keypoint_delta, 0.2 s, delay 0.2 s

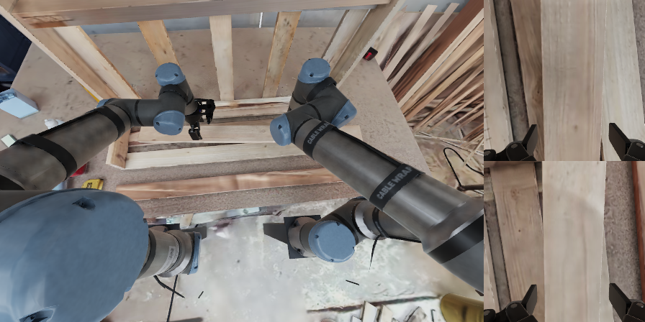R 232 642 380, 9 100 0, -2 0 -100, 88. L -166 675 390, 9 100 0, -2 0 -100, 87. Camera 761, 3 94 34, 100 -3 0

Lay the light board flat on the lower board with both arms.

R504538499499500494500500503 L503537498499500496500500505
